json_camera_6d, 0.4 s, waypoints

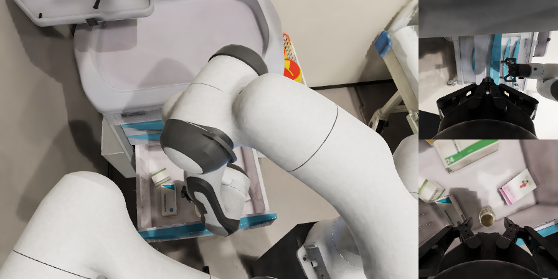R -23 221 1071, 1 46 89, 96 26 -15, 78. L -10 427 987, -13 -77 62, -4 -62 -78, 1. Camera 769, 0 -47 -88
{"right": {"position": [-0.023, 0.221, 1.071], "rotation": [0.295, -0.848, 0.440, 0.955, 0.257, -0.146], "gripper": 0.078}, "left": {"position": [-0.010, 0.427, 0.987], "rotation": [-0.991, 0.123, -0.053, -0.036, -0.623, -0.782], "gripper": 0.001}}

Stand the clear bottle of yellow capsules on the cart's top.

{"right": {"position": [-0.025, 0.245, 1.115], "rotation": [0.296, -0.847, 0.442, 0.955, 0.260, -0.142], "gripper": 0.078}, "left": {"position": [-0.014, 0.425, 0.985], "rotation": [-0.991, 0.117, -0.061, -0.026, -0.626, -0.779], "gripper": 0.000}}
